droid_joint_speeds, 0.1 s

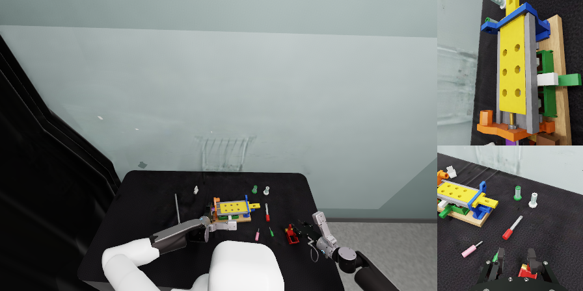R joints 87 104 -118 -118 69 -1 12, 402 -316 192, 75 46 -47, 52 -85 -1, 33. L joints -49 48 80 -111 -2 54 -3, 497 104 103, 77 -19 -61, -63 -11 -77, 30. Camera -79 65 1197, 70 2 -71, 5 -100 3

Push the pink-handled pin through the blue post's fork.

[0.00, 0.00, 0.00, 0.00, 0.00, 0.00, 0.00, 0.51, 0.06, 0.22, -0.08, -0.53, -0.06, 0.28, 0.03, 0.56]
